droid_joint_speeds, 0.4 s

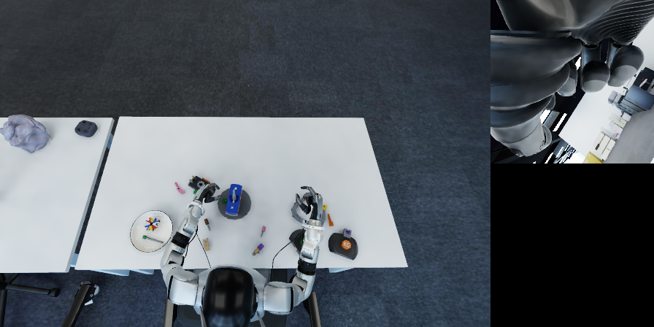R joints -4 -30 -17 -14 -1 7 9, 353 -216 272, 50 84 19, 67 -52 53, 24, tips -40 75 129, -38 113 129, -32 75 77, -47 78 73, -57 81 60. L joints -18 30 -21 5 3 25 -8, 388 104 102, 27 -88 -40, 96 28 2, 27, tips 13 77 131, 11 117 130, 14 81 76, 29 84 75, 42 84 66. Camera -6 -28 1121, 48 2 -88, 8 -100 2

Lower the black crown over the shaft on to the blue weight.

[0.00, 0.00, 0.00, 0.00, 0.00, 0.00, 0.00, 0.67, 0.000, 0.000, 0.000, 0.000, 0.000, 0.000, 0.000, 0.000, 0.000, 0.000, 0.000, 0.000, 0.000, 0.000, 0.000, 0.12, -0.69, 0.30, 0.07, 0.09, 0.48, 1.03, 0.51, -0.003, -0.009, 0.004, -0.002, 0.013, 0.002, 0.000, 0.000, 0.000, 0.000, 0.000, 0.000, 0.000, 0.000, 0.000]
